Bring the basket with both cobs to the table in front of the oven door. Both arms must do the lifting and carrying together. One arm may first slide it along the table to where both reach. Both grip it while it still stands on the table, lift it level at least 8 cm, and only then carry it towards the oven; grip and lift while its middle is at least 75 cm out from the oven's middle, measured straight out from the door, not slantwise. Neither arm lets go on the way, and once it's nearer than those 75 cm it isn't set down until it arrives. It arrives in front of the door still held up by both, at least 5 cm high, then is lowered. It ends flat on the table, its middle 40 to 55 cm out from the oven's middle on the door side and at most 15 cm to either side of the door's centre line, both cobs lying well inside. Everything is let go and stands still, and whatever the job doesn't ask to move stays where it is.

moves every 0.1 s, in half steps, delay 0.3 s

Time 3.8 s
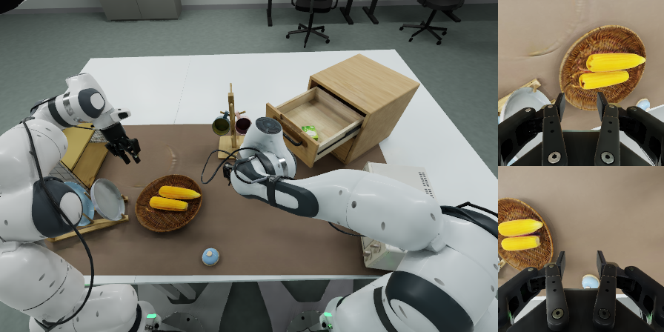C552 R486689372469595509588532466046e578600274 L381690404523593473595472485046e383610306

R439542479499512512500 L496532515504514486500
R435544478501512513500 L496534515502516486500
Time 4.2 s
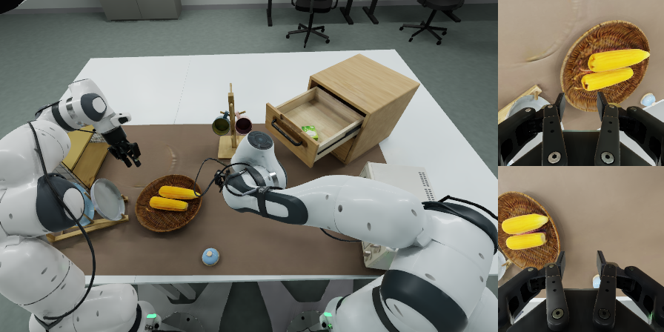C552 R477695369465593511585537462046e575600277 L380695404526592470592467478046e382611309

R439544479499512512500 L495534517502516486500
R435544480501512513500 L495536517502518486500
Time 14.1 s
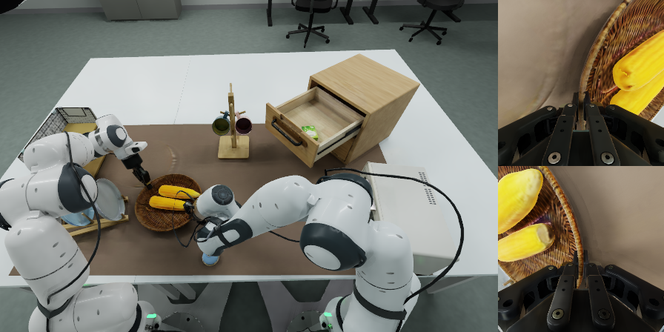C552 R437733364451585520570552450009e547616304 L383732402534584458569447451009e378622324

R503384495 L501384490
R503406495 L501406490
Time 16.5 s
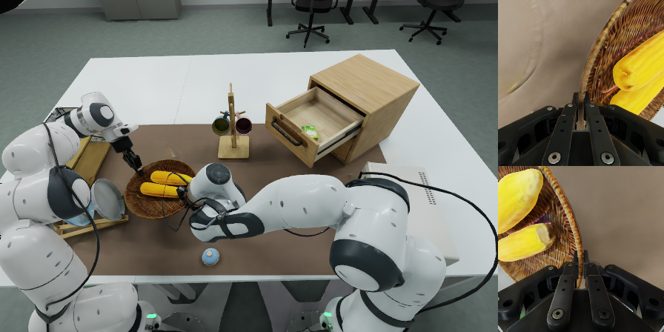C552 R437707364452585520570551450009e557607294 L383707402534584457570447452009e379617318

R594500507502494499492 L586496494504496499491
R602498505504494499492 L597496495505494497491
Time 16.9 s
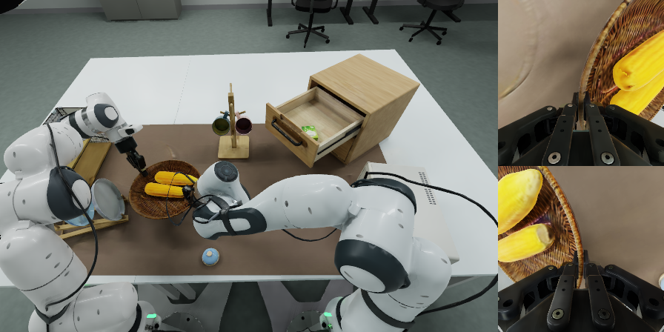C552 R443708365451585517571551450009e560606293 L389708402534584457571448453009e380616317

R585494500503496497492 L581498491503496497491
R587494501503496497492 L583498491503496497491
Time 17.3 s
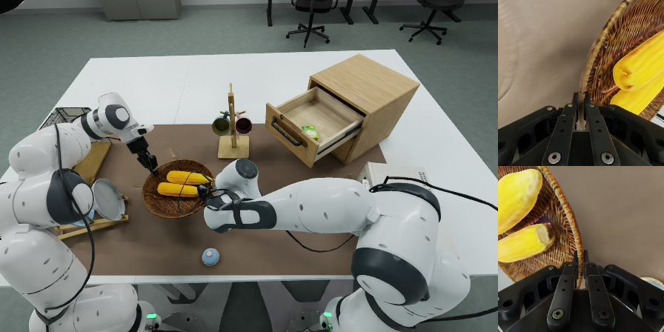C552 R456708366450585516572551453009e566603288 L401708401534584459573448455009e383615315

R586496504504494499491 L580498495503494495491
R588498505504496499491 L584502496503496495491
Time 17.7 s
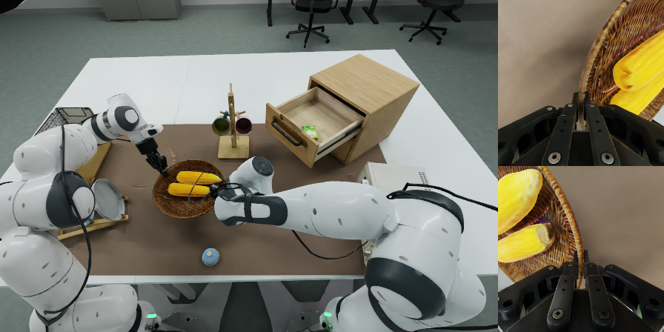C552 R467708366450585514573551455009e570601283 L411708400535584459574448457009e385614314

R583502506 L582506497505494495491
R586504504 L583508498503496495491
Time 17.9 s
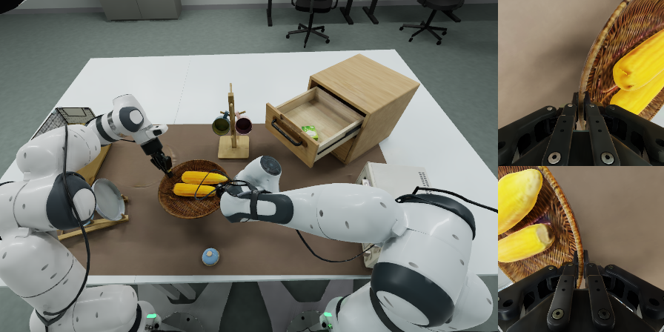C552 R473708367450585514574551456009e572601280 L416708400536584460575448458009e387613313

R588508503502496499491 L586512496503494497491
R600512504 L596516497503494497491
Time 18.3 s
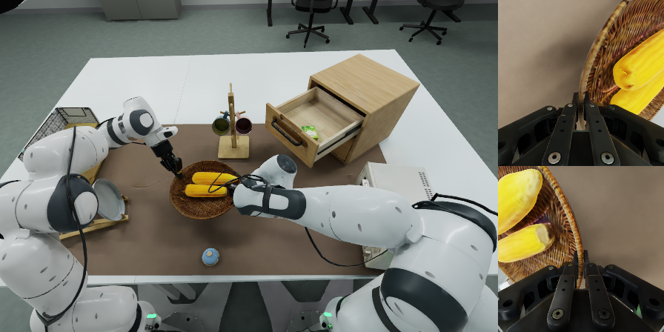C552 R484710367450585512575551458009e576600277 L426710399537584461576448460009e389613313

R586512504504496501491 L587516499503494495491
R598514506 L598520499503494495491
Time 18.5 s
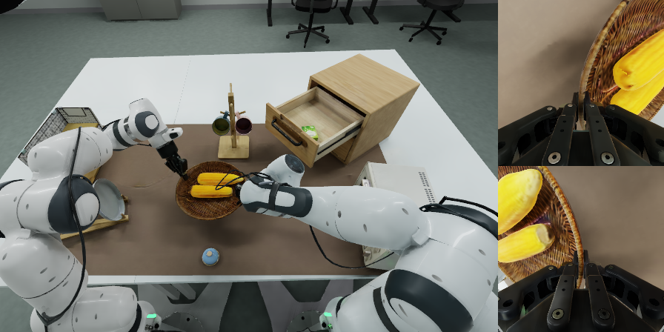C552 R489711368449586512576550459009e577600276 L430710398537584461576448461009e390613313

R579510505 L581516501503496495491
R582508503502498501491 L584514502503496495491
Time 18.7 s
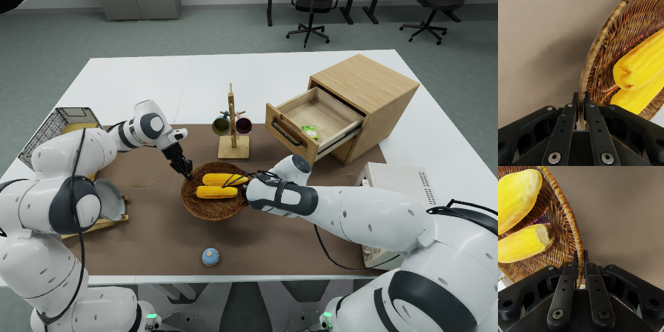C552 R495712368450586511577550460009e579600274 L436712398538584462577449461009e391613313

R586506503 L588514503503494495491
R598508504502498501491 L600518504503494495491
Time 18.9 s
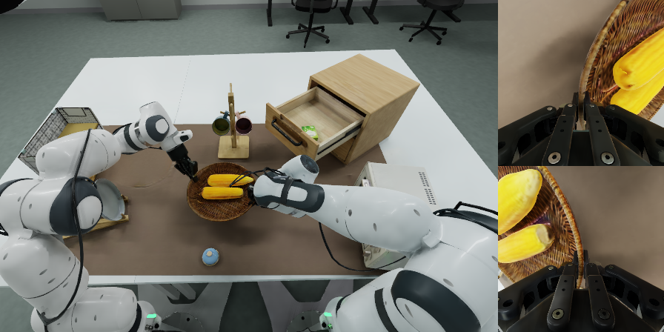C552 R500714368449585511577551462009e580600273 L441713397538585462577449463009e392613313

R580504503 L583514508503496495491
R584502504502498499491 L587512507503496495491
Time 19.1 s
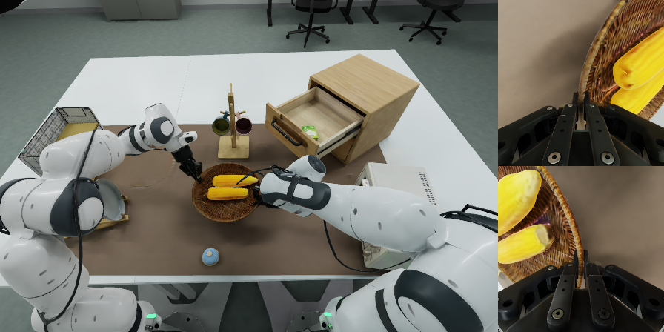C552 R507715369449585510578551463009e582600272 L447714396538585463578449463009e393613313

R588498503 L591510508503496495491
R600496504502498499491 L603508509503494495491
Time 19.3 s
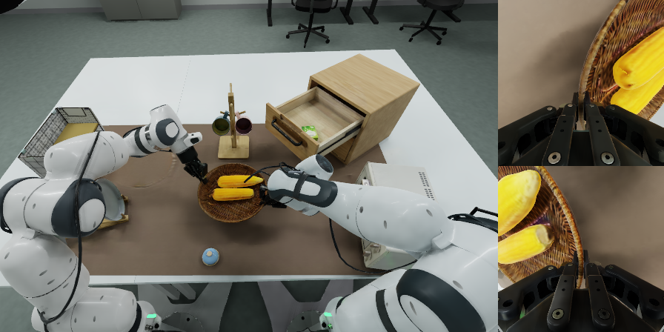C552 R513716369448585509578551464009e583600271 L452715395539585464579449465009e395613313

R582494503 L586508511503496495491
R586492503502498499491 L591506510503496495491
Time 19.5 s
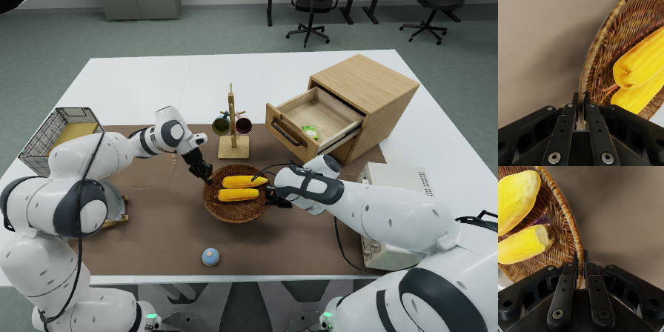C552 R518717370448585509578552465009e584600270 L457715395539585464579449466009e396613313

R588492503503498497491 L594506513504496493491
R584490504 L591504514504496493491
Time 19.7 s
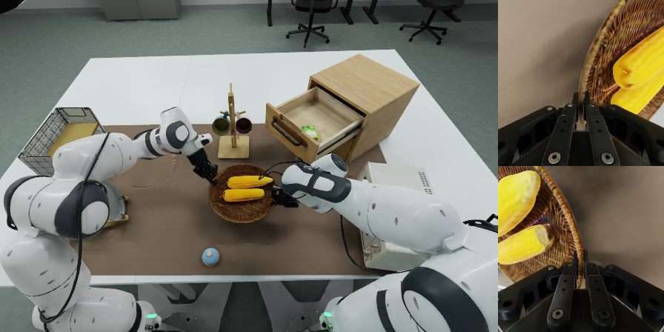C552 R524717370448585508578552466009e586600269 L463716394539585465580449467009e397614313

R588496503503498497491 L595510515504496493491
R591504502 L597516516503496495491
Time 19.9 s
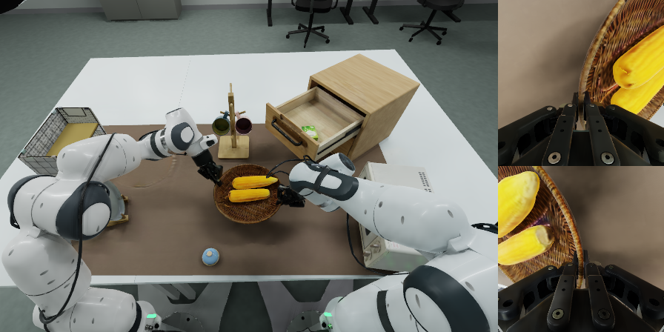C552 R529717370447585507579552467009e587600269 L467716393540585465580450468009e398614313

R572524501 L580536517502498494491
R554542500501500496491 L563554521502498494491
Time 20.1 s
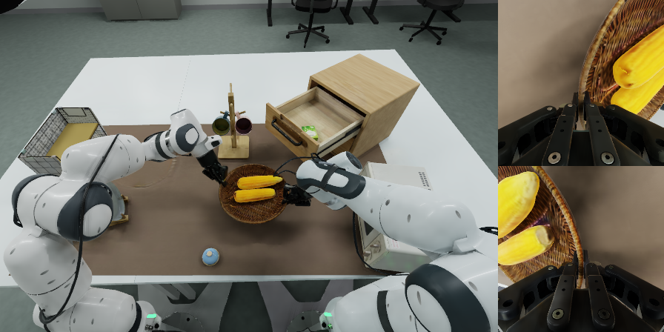C552 R535717371447585507579552468009e588600268 L473716393540585466580449469009e400614314

R531556500 L541568524502500494491
R518560503 L528570526503500495491
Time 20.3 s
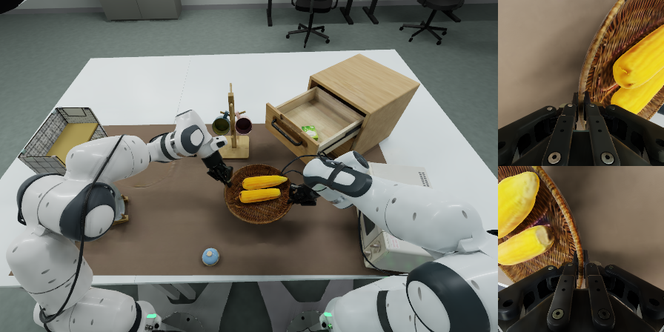C552 R540718371447585506580552469009e588600268 L478716392541585467581449470009e401615314

R511554507 L521562530505500495491
R508548508 L518554532508500494491
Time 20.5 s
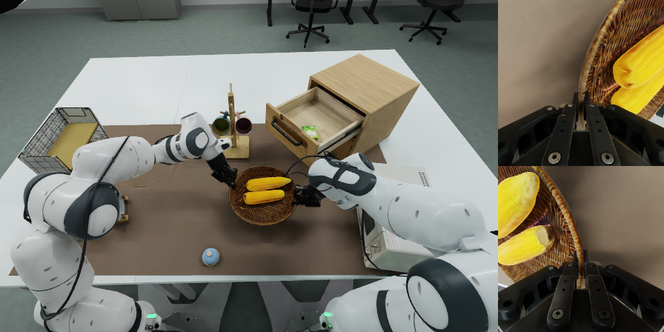C552 R544720371447585506580552469009e589600269 L481719391541585466581449471009e402616316

R506540508505504497492 L516546533510500494491
R504534507505504497492 L514540533510502494491
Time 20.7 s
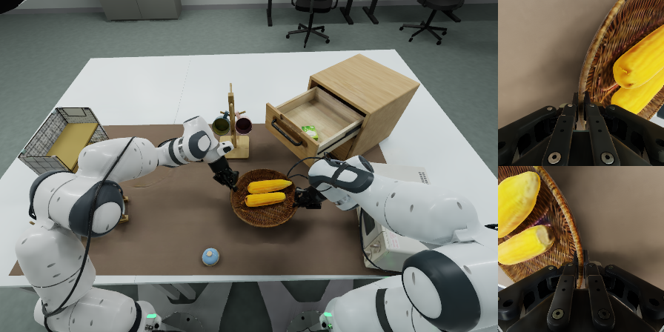C552 R545724370447585505580552469009e588600272 L482724391541584465581449472009e403617318

R503526505 L514530531510502494491
R503522505 L514530531510502494491
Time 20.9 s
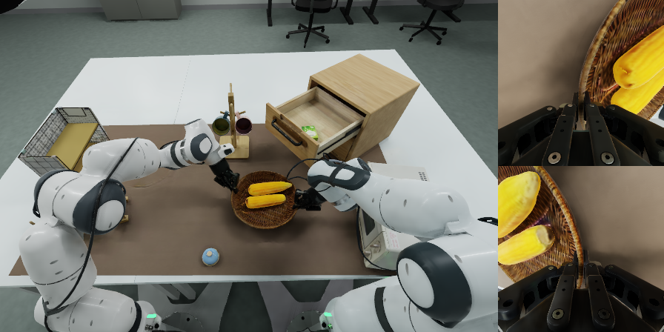C552 R545727370447585505580552469009e587600274 L483727391541584464581449472009e403618320

R503522505 L514530531510502494491
R503522505 L514528531510502494491
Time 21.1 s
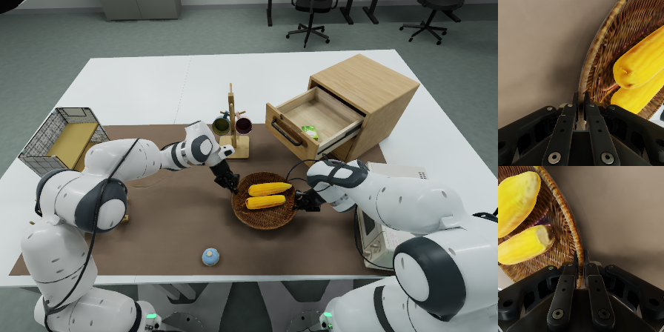C552 R545729371447585505580552469009e586600276 L483729391541584464581448473009e403619320

R503522505 L513530528510502494491
R503522505 L513530528510502494491
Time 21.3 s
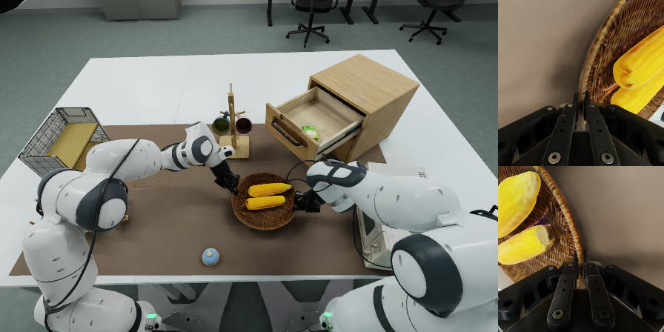C552 R545731371447585505580552469009e586600278 L483730391541584464581448473009e403620321

R505518505 L515524529510502494491
R505512505 L515520529510502494491
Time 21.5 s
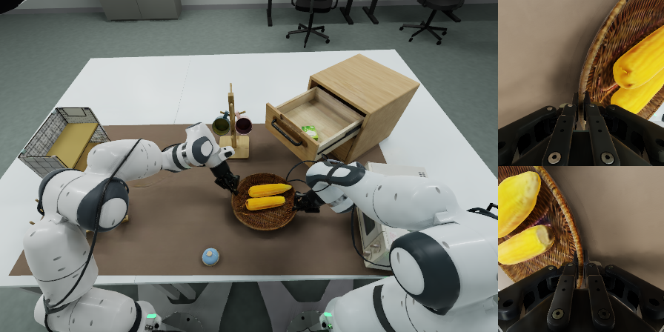C552 R545732371447584505580552469009e586600279 L483731391541584464581448473009e404620322

R505508505 L515516529512502495491
R505506505503502495492 L514514531512502495491
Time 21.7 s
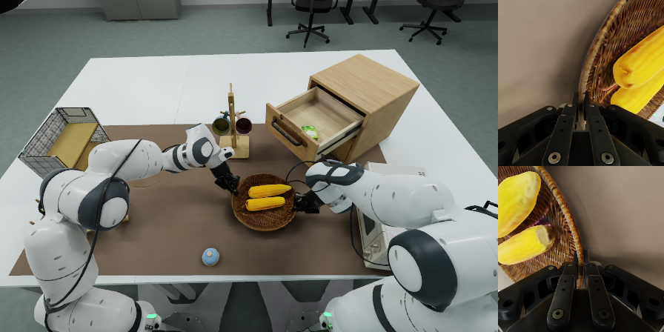C552 R545733371447584505580552469009e585600280 L483732391541584464581448473009e404620322

R505506505 L514514531512502495491
R501506502 L511512528510502494491
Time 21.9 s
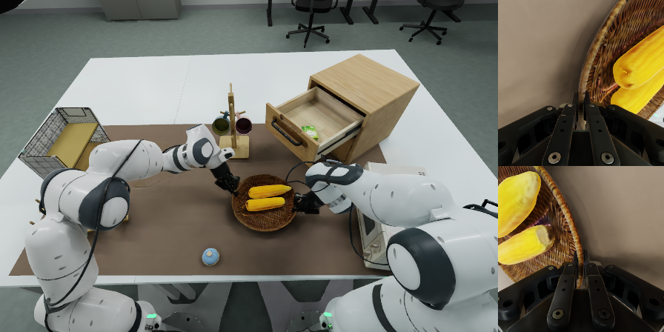C552 R545734370447584505580552469009e585600280 L483733391541584464581448473009e404621322

R500504500 L508510523507500496491
R497502495 L506506516
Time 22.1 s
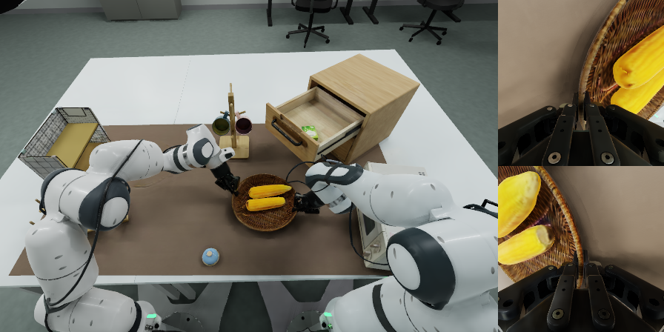C552 R546734371447585506580552469009e585600280 L483733392541584465581448472009e404621322

R495502495 L505502514
R495500495 L505502512
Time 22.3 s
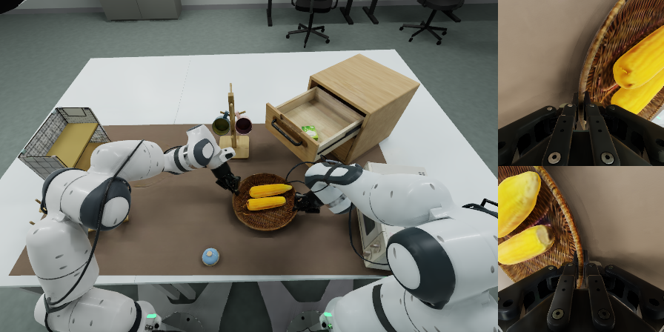C552 R546734372448585507580551470009e585600281 L484734393542584467580448470009e404621323

R495500495 L503502511
R496502493 L504502509
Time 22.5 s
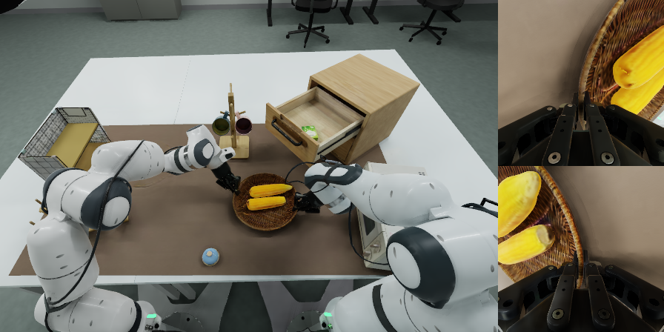C552 R546734372448585507580551470009e585600281 L484734393543584467580448469009e404621323

R498502493 L504502507
R498502493 L504502507
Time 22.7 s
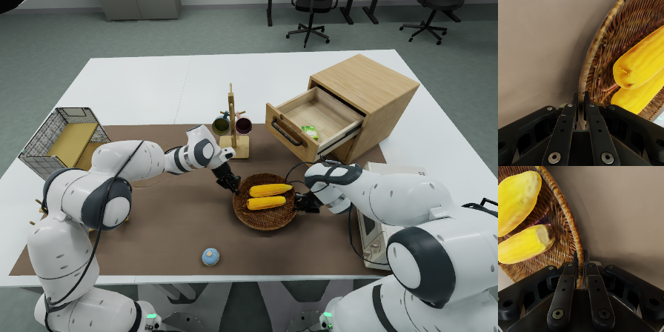C552 R546734372448585507580551470009e585600281 L484734394543584468580448469009e404621323

R498502493 L504502507
R498500493 L505502505
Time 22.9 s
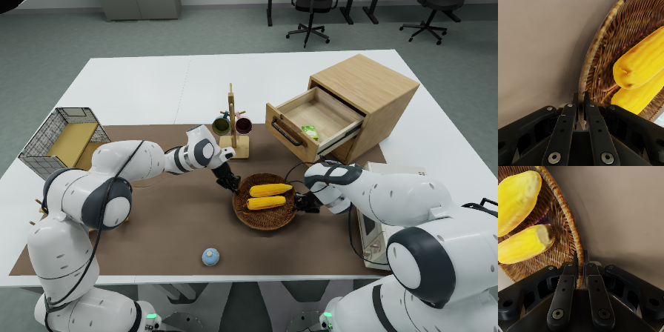C552 R546734372449585507580551469009e585600281 L484734394543584468580448469009e405621323

R498500493 L503502505
R500500494 L503502503
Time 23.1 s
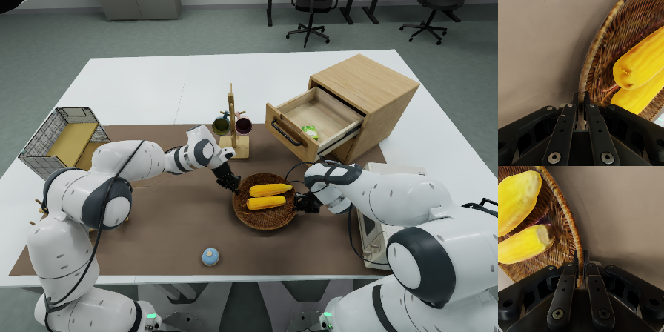C552 R546734372449585507580551469009e585600281 L484734394543584468580448469009e405621323

R499500496 L503502503
R499500496 L503502503
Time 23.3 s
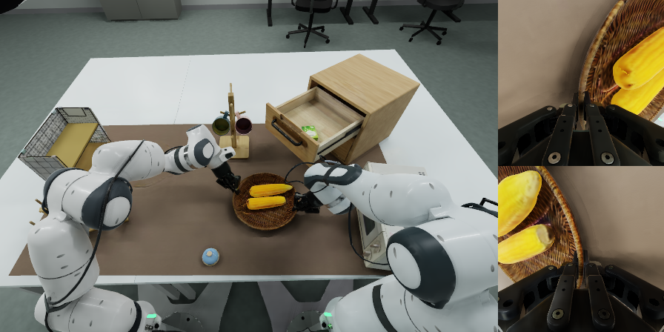C552 R546734372449585507580551469009e585600281 L484734394543585468580448469009e405621323

R499500496 L503502503
R499500496 L503502503
R499500496 L503502503
R499500496 L503502503
L503502503
L503502503
L504502501
L504502501
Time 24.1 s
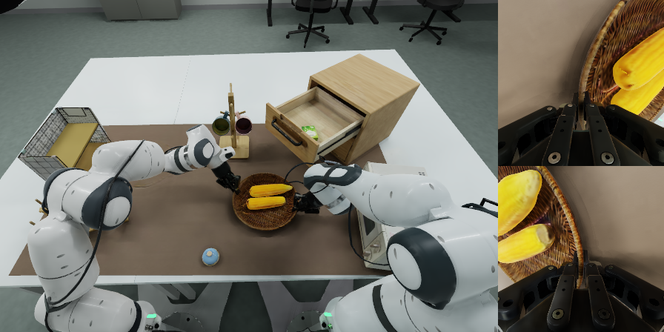C552 R546734371449585507580551469009e585600280 L484734394543585468580448469009e405621323

L504502501
L504502501
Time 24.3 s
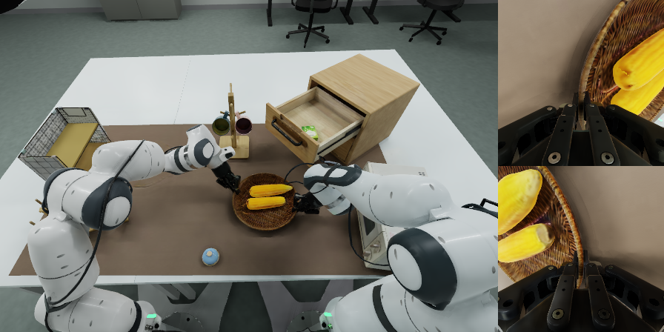C552 R546734371449585507580551469009e585600280 L484734395543585468580448469009e405621323

R503500503500500500532 L504502501498498499532
R503500503500500500532 L504502501498498499532
R503500503500500500532 L504502501498498499532
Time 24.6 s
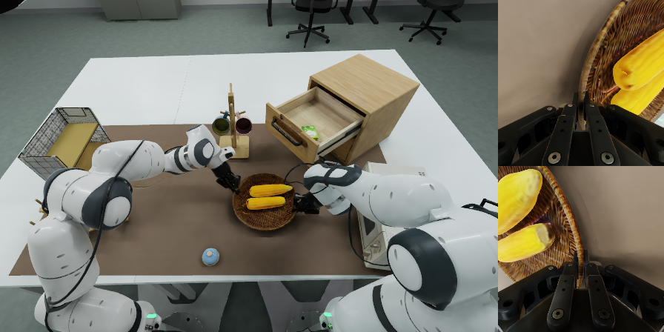C552 R546734371449585507580551469009e585600280 L484734395543585468580448469009e405621323

R507498506500502500520 L495502495498500501520
R512498509499504502506 L488500492495500503507
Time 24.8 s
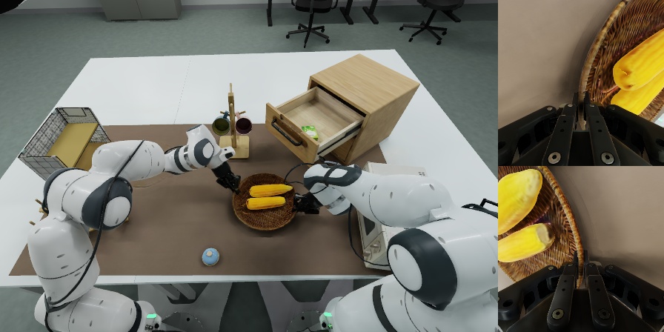C552 R545734371449586507580551469015e585600280 L485734395543585469579448469014e405621323

R514498510 L485496494
R514498510 L485494494
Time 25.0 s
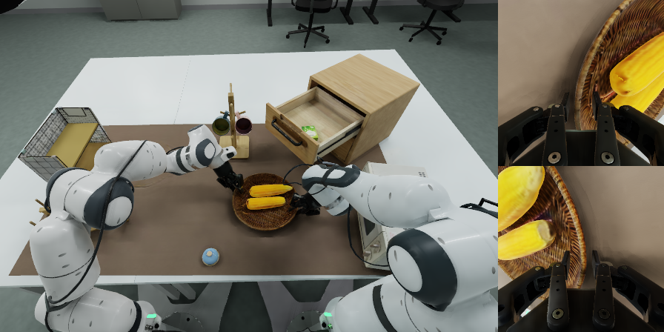C552 R544735370449586506581550470037e585600280 L486735396544584469579447469037e405622324

R512498509 L486494492
R507498506 L488494492
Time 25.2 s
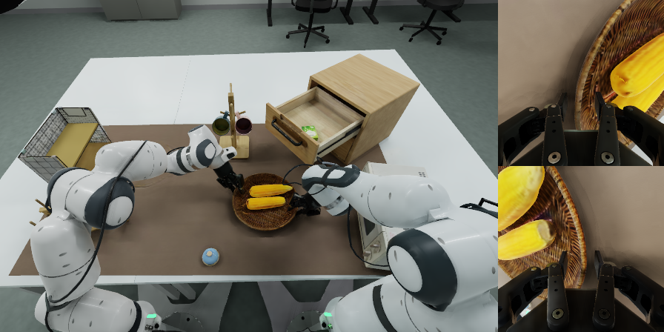C552 R544735370449586506581550470040e585600280 L486735396544584469579447469040e405622324

R501498504 L491494494
L495494495
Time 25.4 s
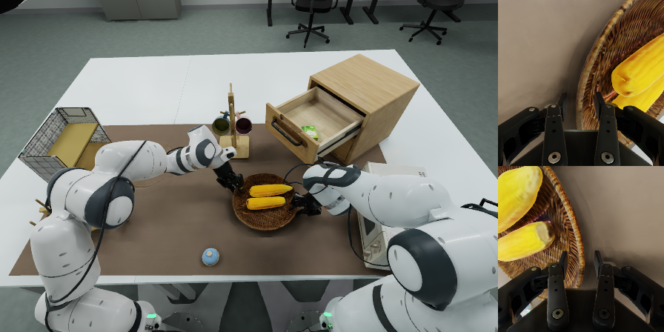C552 R545735371449586506580551469040e585600280 L486735396544584469579447470040e405622324

R497498503 L497496495
R498498501 L497496497
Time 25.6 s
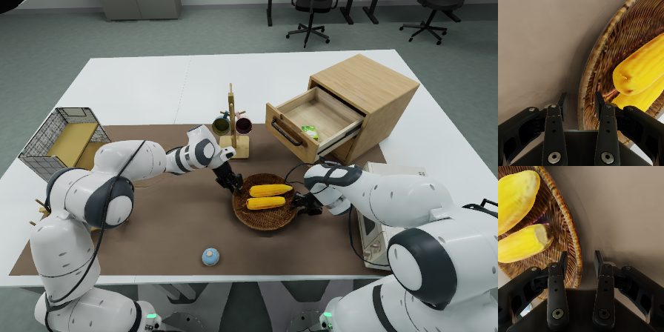C552 R546735371449586507580551468040e586600280 L485735395544584468579447470040e405622324

hold
R498496499 L497496497
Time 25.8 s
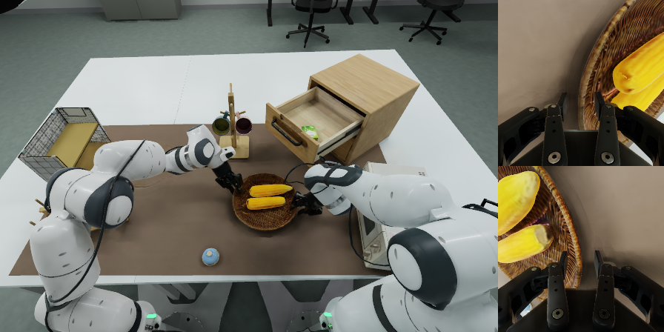C552 R546734371449586507580551468040e586600280 L485735395544584468580447471040e405622324

R496494499 L495494495
R502486499 L492486498
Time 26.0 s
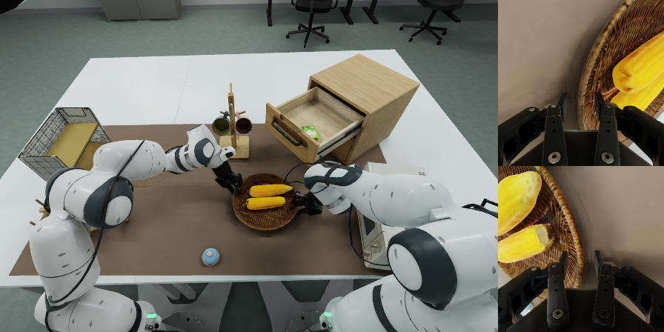C552 R546734371448585507580551468040e586600280 L485734395543584468580447470040e405622324

R507480498 L487478503
R516458496 L479456509
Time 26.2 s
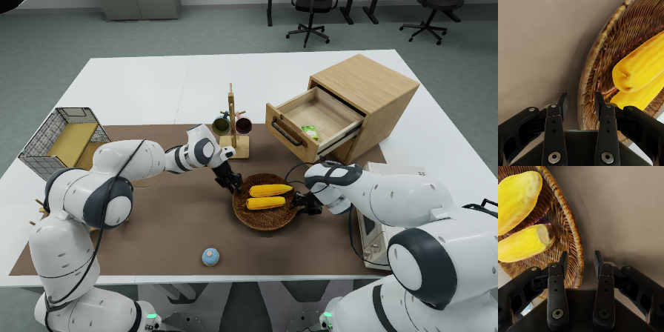C552 R546734371448585507580551468040e586600280 L485734395543584468580448470040e405622324

R522440494 L473438516
R523420492 L474420518
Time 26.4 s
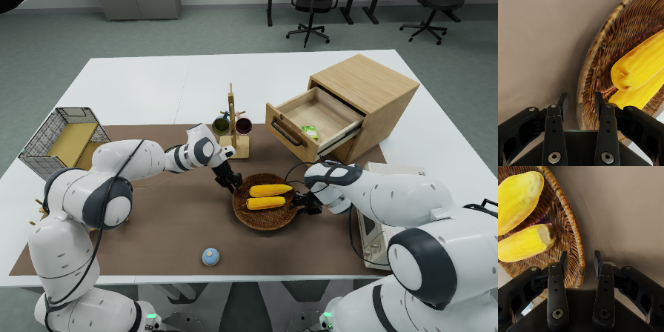C552 R546734371448585506580551469040e586600280 L484733395543584468580448470040e404621323

R521406491 L476410518
R515400490 L481408516
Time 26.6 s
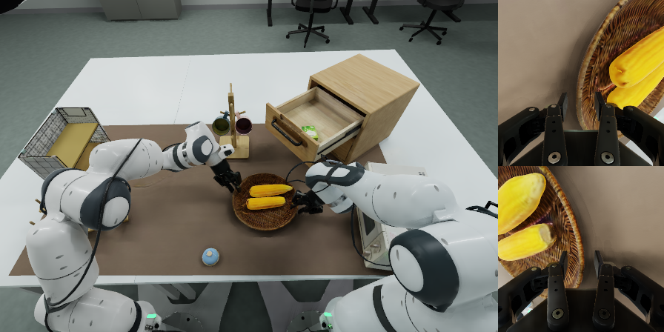C552 R547732371448585506581551469040e586600278 L483730395543584467580448470040e404620322

R509400490 L487412511
R505418489 L492430508
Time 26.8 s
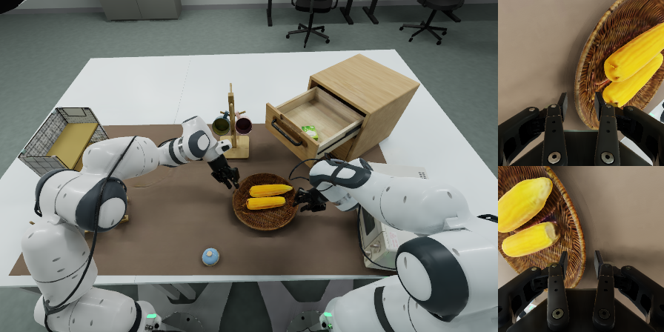C552 R549727372448585506581551470040e588600274 L481724397543584467580448470040e403619320

R501434490 L496448507
R498462491 L498472506
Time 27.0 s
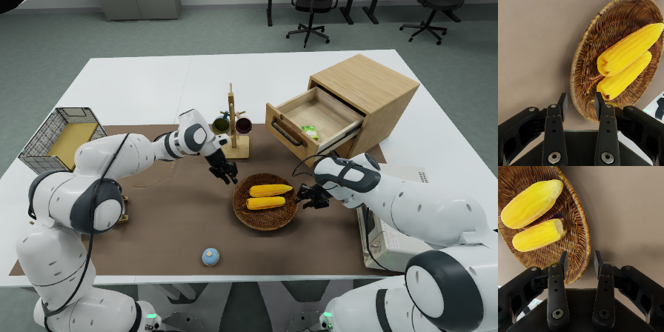C552 R550720372448585506580551470040e590600268 L479716398543584468580448470040e401617318

R498480493 L500490506
R497494495 L501500504
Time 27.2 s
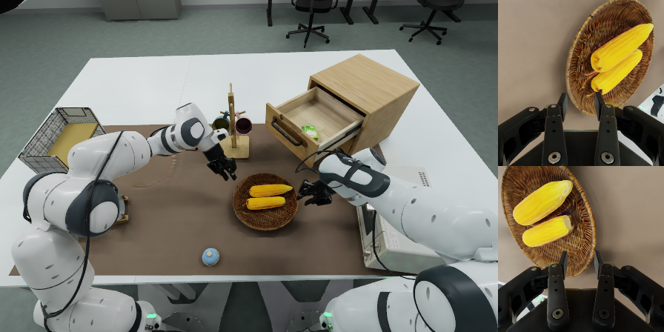C552 R551713371447585506580552470040e591600263 L479710398543584468580448470040e401616316

R497498495 L501504504
R497500495 L500504506
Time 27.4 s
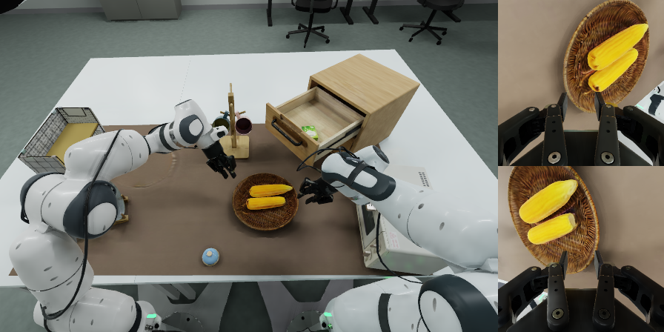C552 R551710371447585507580552470040e591601260 L479708398543584468580448470040e401615316

R497500495 L500504506
R497498497 L500504506
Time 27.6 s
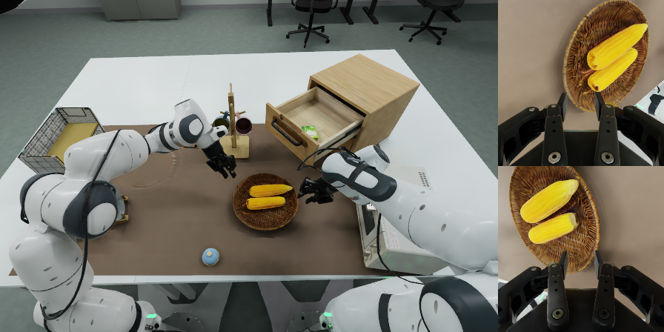C552 R551710371447585507580552470040e591601260 L479707398543584468580448470040e401615315

R497498497 L501504504
R499498498 L503504503
